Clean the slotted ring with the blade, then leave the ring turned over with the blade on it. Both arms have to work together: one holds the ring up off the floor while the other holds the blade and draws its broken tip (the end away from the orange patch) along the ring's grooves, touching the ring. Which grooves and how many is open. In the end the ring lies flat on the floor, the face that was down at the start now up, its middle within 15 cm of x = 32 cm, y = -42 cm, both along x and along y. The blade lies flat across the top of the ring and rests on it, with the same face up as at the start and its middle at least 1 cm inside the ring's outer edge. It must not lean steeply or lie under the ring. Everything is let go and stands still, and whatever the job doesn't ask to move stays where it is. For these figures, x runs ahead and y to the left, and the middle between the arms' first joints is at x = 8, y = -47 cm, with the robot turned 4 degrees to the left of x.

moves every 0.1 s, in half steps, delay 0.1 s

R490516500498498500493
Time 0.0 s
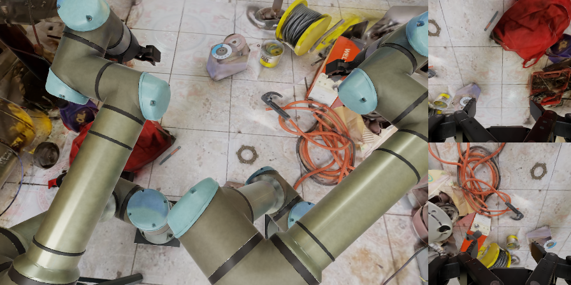C564 R599646375504588547400501507087 L453646386504588548400499508087

R480532500496496499493
R461566498489492498486
R448588496487488496492
R436612495483484497485
R430620496483484497492
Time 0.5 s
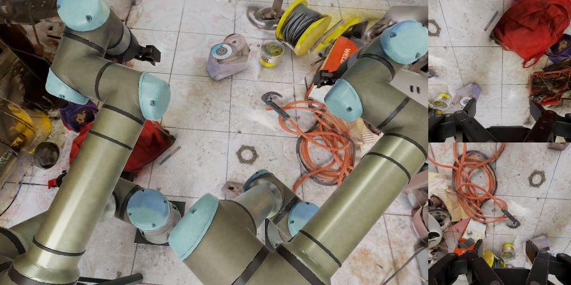C564 R592658374503591542400502502073 L453646386503588548400499508087

R428624496481484498485
R428626496481484498493
R430628496481482498486
R432628495481484498493
R434628497481484498486
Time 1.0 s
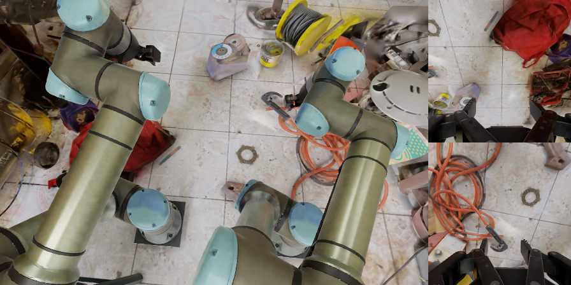C564 R577683374500595530401503489058 L453646386503588548400499508087

R434628497481484498493
R436632497481482498486
R438632494481484498492
R442634495481484498488
R444632495481484498495
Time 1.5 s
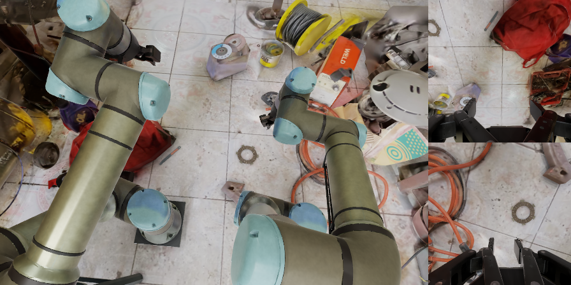C564 R562715373499599514403503475036 L453646386503588548400499508087

R450634496481482498495
R456634495481484498500
R469616496487488498500
R479596498491492498500
R491562498
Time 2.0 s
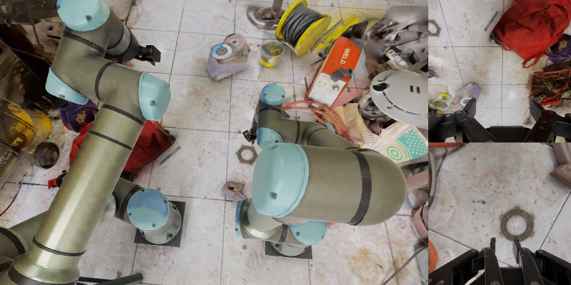C564 R552743372500600501407500464031 L453646386503588548400499508087

R496544499
R500518498
R500510500
hold
hold
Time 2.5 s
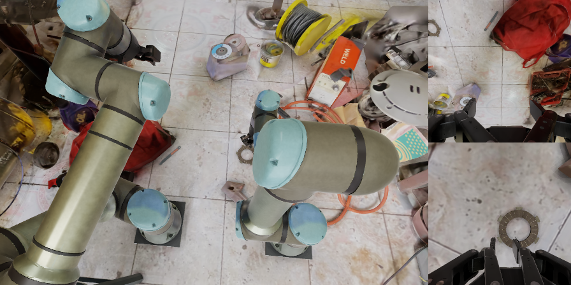C564 R551751372500600500407500462031 L453646386503588548400499508087

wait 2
R502508491
R505518483
R508526480
R509528482
R506530489
R502534491
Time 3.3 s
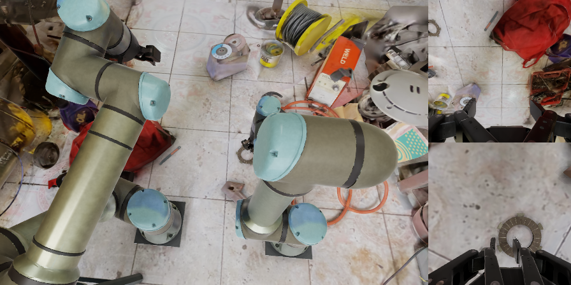C564 R552755369500600500407500462031 L453646386503588548400499508087

R502526498
R502518498
R500508500
R500508500
R500504500
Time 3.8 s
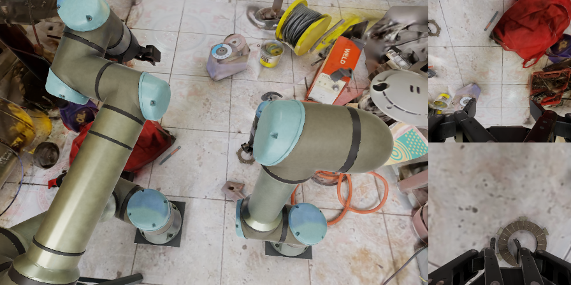C564 R552760368500600500407500462031 L453646386503588548400499508087

R500504500
hold
hold
hold
hold
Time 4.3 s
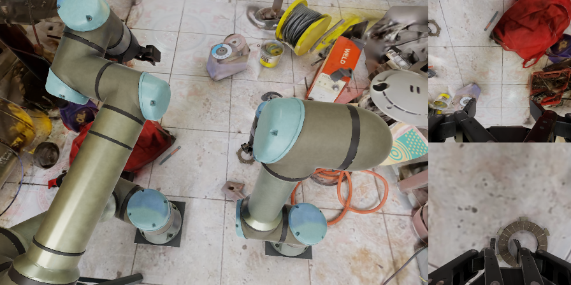C564 R552761368500600500407500462031 L453646386503588548400499508087

hold
R500498500
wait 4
R500500500500500500469
R500500500500500500469
R500500500500500500471
R500500500500500500483
R500500500500500500483
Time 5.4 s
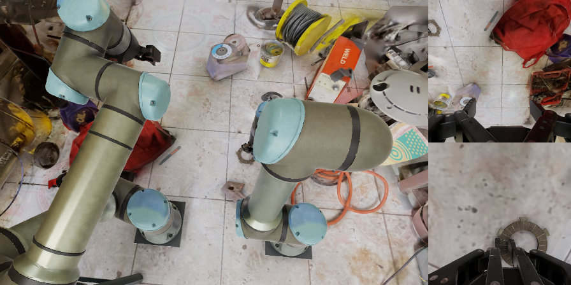C564 R552760368500600500407500462017 L453646386503588548400499508087

R500500500500500500483
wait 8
R498480502498500502490 L506506501500498492492
R496460503 L514514499503496483492
R487422517487496519490 L529528500503492467484
R477402527478490533490 L539536500505490456491
R461380549467486547490 L547544503507488444484
R450378557466486552490 L552546504508488439491
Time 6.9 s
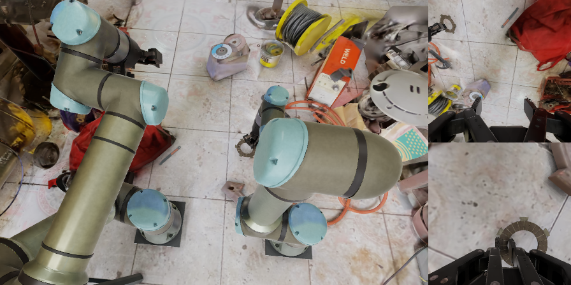C564 R549747371487599490410484460017 L459651386520584551402521504071

R440380569464486554490 L555546507508486437484
R437386572464486554490 L557544511508486439491
R429392575462484553490 L558544517508486437484
R428394578462484553490 L559540519508486437492
R422398579462484553490 L558536525508486437484
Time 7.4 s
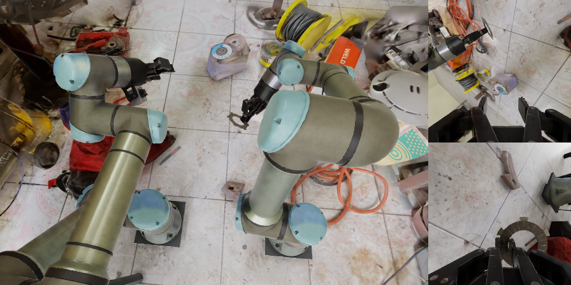C564 R536720386452578460431438462016 L472660389551562560424564498051

R420400579462486555490 L558532527508486437492
R416404578462486555490 L558530533508488437484
R413406577462486555490 L558526535506488438492
R408412571464484552490 L557520542506488440492
R406414570464484552490 L556514544506488440500
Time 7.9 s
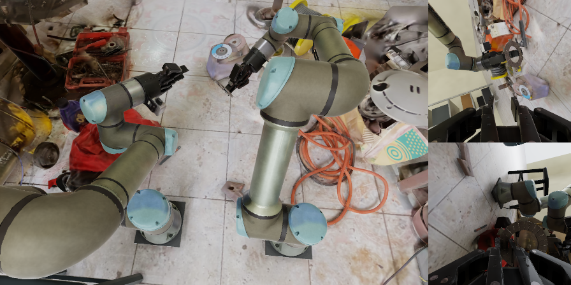C564 R517697403433537435468407480016 L485666396567528569464593497031

R413432546470488543490 L545510540506490448500
R422448528475490536490 L536506536503492456500
R445472503484494524490 L521504524503494473500
R462486493489496516490 L516500517502496481500
R486498491495498507490 L505500507500498492500
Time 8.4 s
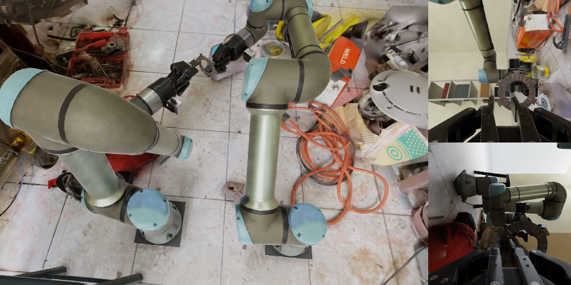C564 R500684411433503425498400498016 L493668404567502574497600500031

R493502495 L505500503
hold
hold
hold
L510500510
L523502522
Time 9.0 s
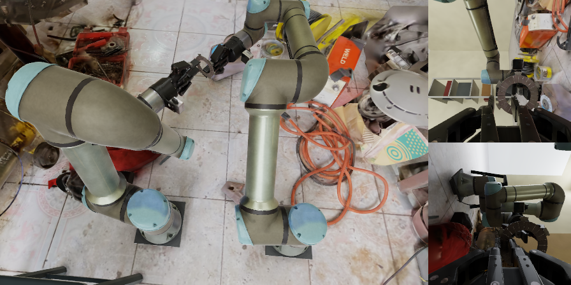C564 R499684410434500425500400500016 L494668404566500575500600500031

L531502531
L528502529
L521500522
L516502519
L511502512
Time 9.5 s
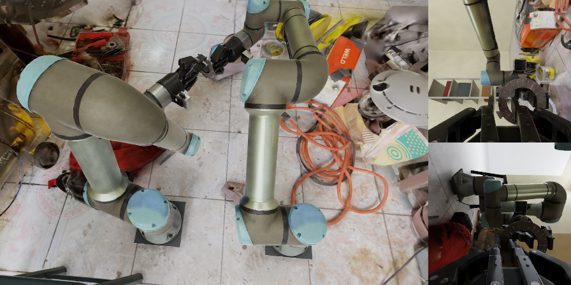C564 R499684410434500425500400500016 L499668410566500575500600500031

L506502509
L503502504500500500469
L501502504500500500469
L500502502500500500470
L500498500502500500482
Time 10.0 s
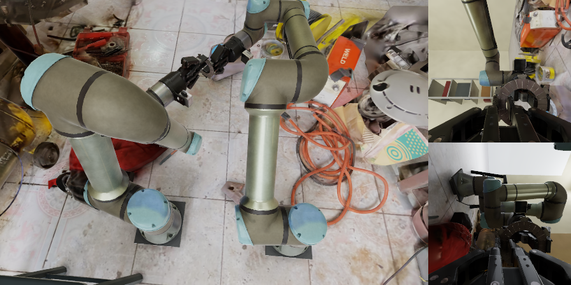C564 R499684410434500425500400500016 L500668411566500575500600499017

L500498500502500500482
L500498500502500500482
hold
hold
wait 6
R500500500500500500515
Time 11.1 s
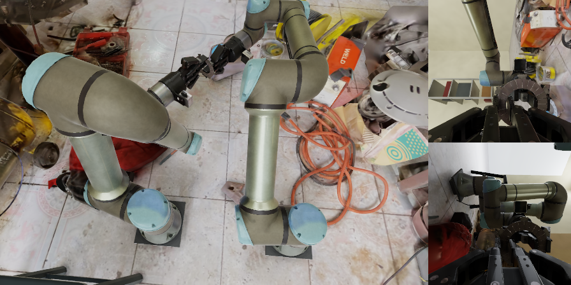C564 R499684410434500425500400500016 L500668411566500575500600500017

R500500500500500500515
R500500500500500500515
R500500500500500500507
R516502511
R533502522
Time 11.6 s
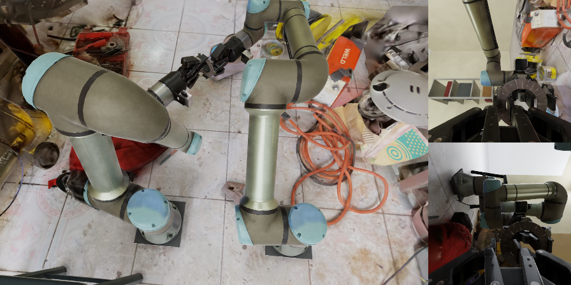C564 R499684410434500425500400500031 L500668411566499575500600501017

R548522525500510488500 L483492497498494500490
R549540519501520473500 L464482493498490500490
R518562486502532457500 L428464486500482500490
R486564462502536451500 L403454483500476500490
R458566441502540447500 L375448478500468500490
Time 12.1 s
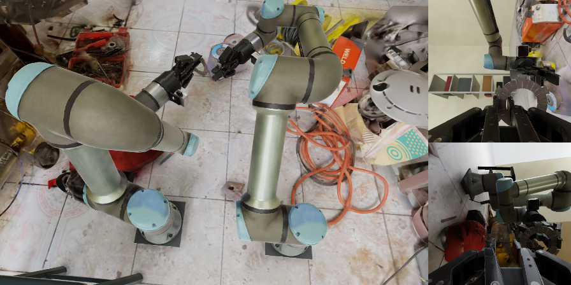C564 R507691414428510432486401500031 L495665410562500578500600500017

R454560442502540447500 L363446479500466500490
R449558441502538447500 L353452479500464500490
R447558439502538449500 L351454479500466500490
R447558441502538447500 L349462479500464500490
R447558439502540447500 L349464481500466500490
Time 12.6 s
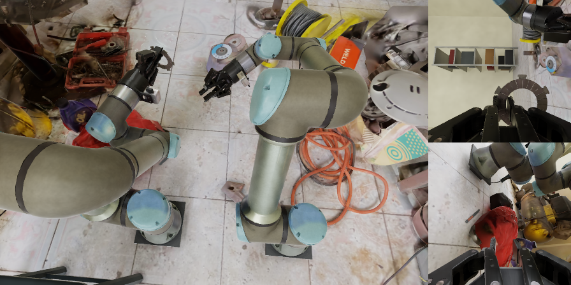C564 R496706401422543455448415508031 L464654405540500592500600500017

R447558439502540447500 L350468483500464500490
R449560439502540449500 L348470484500466500490
R449560441502538447500 L348474484502464500490
R450560443502538447500 L346476484502464500490
R450562443502538447500 L348482486500464500490
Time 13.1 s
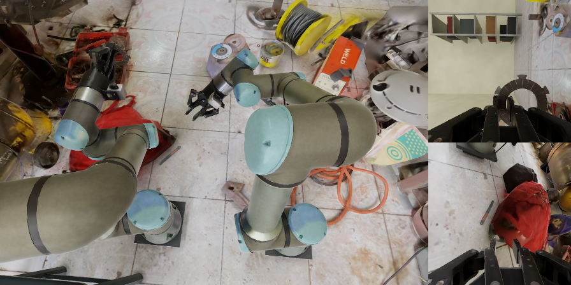C564 R483721386439577481422446530031 L427646401511500599500600500017

R452564442504540448500 L348484486498466500490
R454568444502540447500 L373488489500472500490
R454570446502540447500 L394490491500476500490
R460574451502538447500 L432494495500484500490
R461574457504536448500 L450496496500490500490
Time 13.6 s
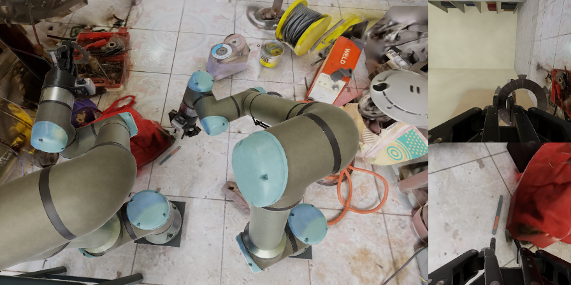C564 R473736374473596496419479554031 L398643398488500599500600500017

R473570469502532457500 L479500498
R481560477501526465500 L490500500
R491546487500514482500
R495536493500506492500
R500520498
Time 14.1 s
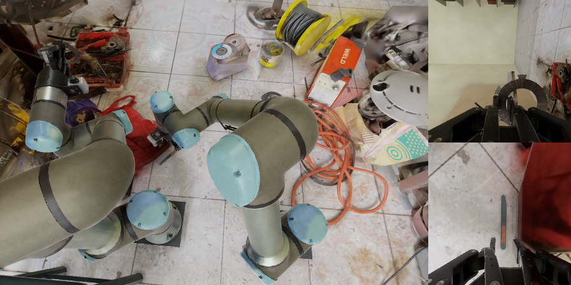C564 R467750368500600500428500569031 L394643398485500599500600500017

R502510498
hold
hold
R491506487500500500492
R484510479500500500492
R478518472500498500493
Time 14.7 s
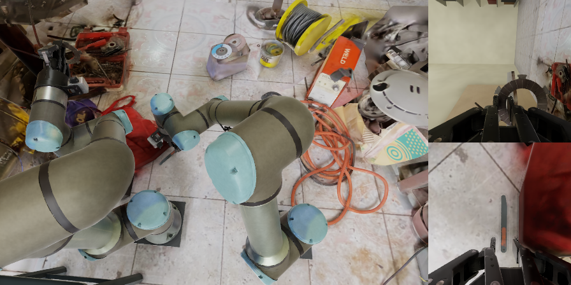C564 R467752367500600500428500570027 L394643398485500599500600500017

R480522473
R484530479
R489534484
R495528493
R499518496
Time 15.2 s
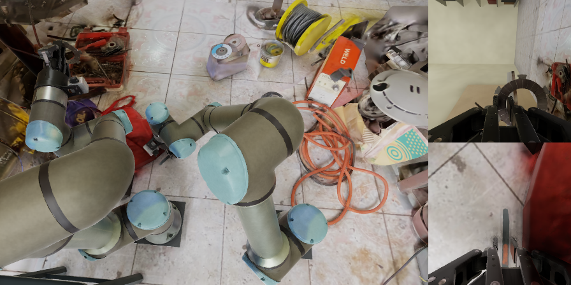C564 R463758362500600500428500569023 L394643398485500599500600500017

R500510500
R500508500
R500506500
hold
hold
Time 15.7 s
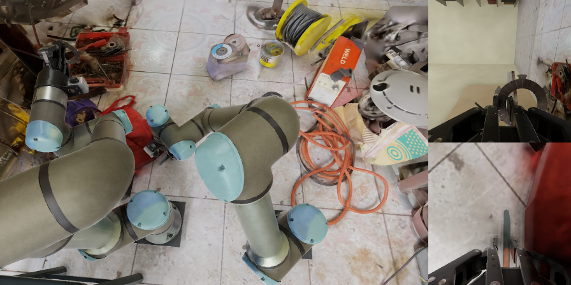C564 R463760362500600500428500569023 L394643398485500599500600500017

hold
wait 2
R500500500500500500477
R500500500500500500477
R500500500500500500478
R500500500500500500489
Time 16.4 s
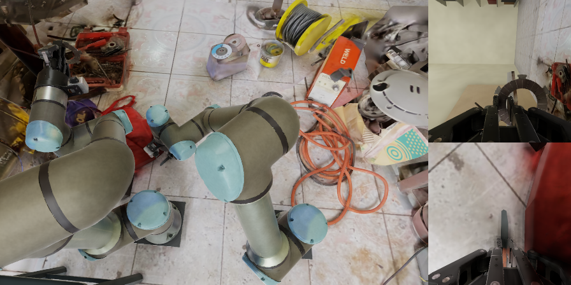C564 R463760362500600500428500569011 L394643398485500599500600500017

R500500500500500500489
R500500500500500500489
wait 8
R503482504
R505464507
R519430525491500508490 L520506500500504500490
R529410543483500518490 L539510500500508500490
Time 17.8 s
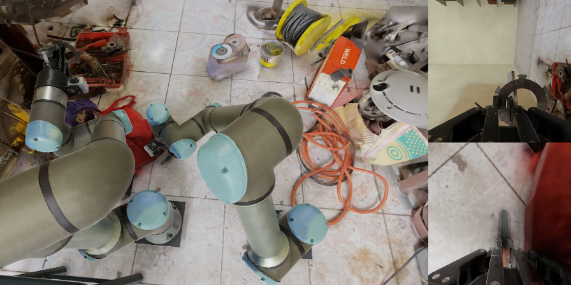C564 R464757362500600499428501569011 L394643398485500599500600500017

R548396568475500526490 L582520502500518500490
R557400578473498528490 L605526503500524500490
R567404591471498528490 L636534507500532500490
R570410592469498529490 L644536508500534500490
R572414596469498529490 L653536510500536500490
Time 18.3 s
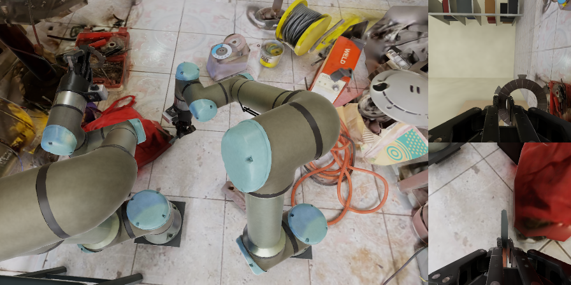C564 R476736377481596479427501568011 L414648399502500600500600500017

R575418597471498528490 L651536508500536500490
R577422599471498528490 L651536512500536500490
R577424599471500528490 L649538513500536500490
R577426599469500529490 L650538517500534500490
R577428601469500529490 L650538517500534500490
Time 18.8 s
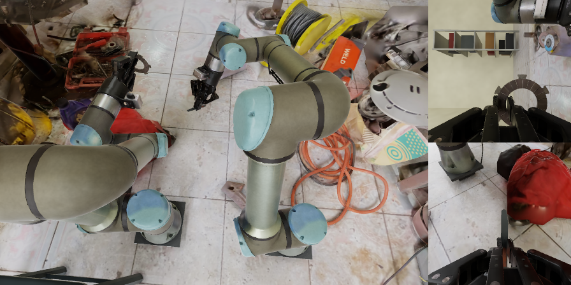C564 R493718399462582457426501567011 L448656402529500596500600500017

R575428599471498528490 L651536521498534500490
R575428597471498528490 L649536523498536500490
R558434576476498523490 L646532526500536500490
R544442558481498518490 L644532528500536500490
R513462522492500510490 L624526526500530500490
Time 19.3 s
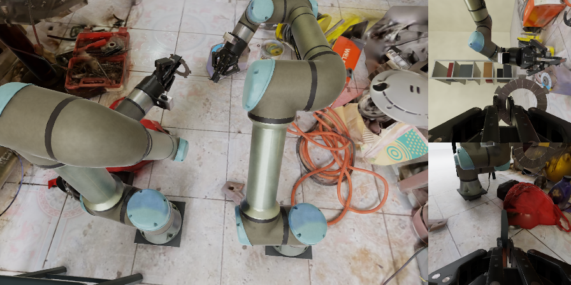C564 R508703419448561440425500566011 L481664407554500584500600500017

R496480501 L602522522500524500490
R489496486 L566514515500516500490
R495494493 L545510509500510500490
R500496498 L519504504
R500496500 L510502500
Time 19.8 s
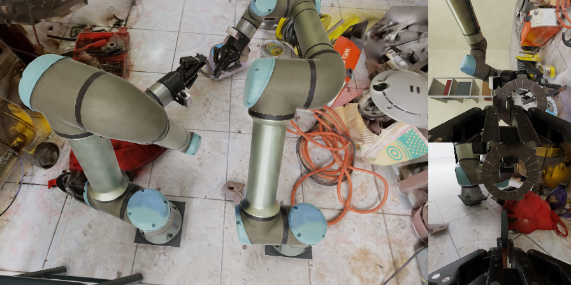C564 R508700420446557439425500566011 L499668411566500575500600500017

R500496500
R500496500
R500496500
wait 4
R489494504
R479490506
R469488508
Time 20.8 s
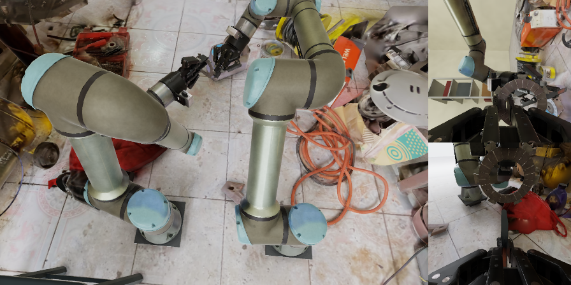C564 R507699420446558439425500566011 L500668411566500575500600500017

R469492508
R473494507
R482498502
R488502492
R492504491
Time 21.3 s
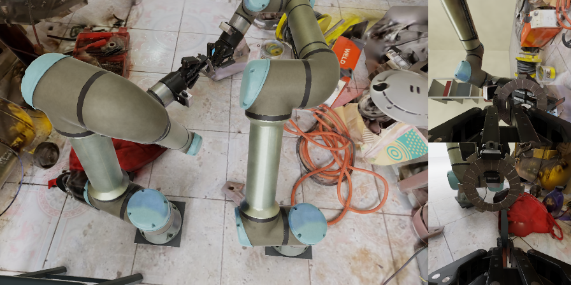C564 R502696422446558439425499566011 L500668411566500575500600500017

R492500491
R497498496
R499494494
R501492494
R503490493
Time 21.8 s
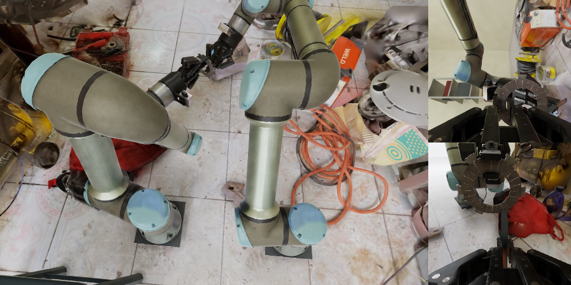C564 R501696420446558439425500566011 L500668411566500575500600500017

R503492495
R503492495
R505498495
R507500493
R509504492
